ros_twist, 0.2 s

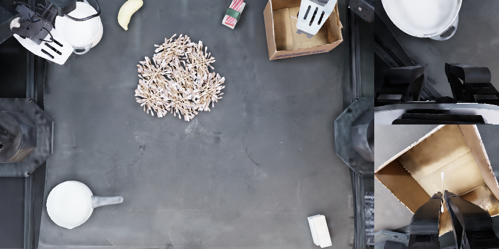R 278 -269 98, -1 -1 -100, 91 -41 0, 1. L 198 329 99, -1 1 -100, -57 -82 0, 25. Camera -9 7 858, 5 1 -100, 0 -100 -1

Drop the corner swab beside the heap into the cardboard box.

right_twist: {linear: {x: -0.004, y: 0.002, z: -0.140}, angular: {x: 0.00, y: 0.01, z: 0.02}}
right_gripper: {position: 0.000}
left_twist: {linear: {x: 0.000, y: 0.000, z: 0.000}, angular: {x: 0.00, y: 0.00, z: 0.00}}
left_gripper: {position: 0.025}
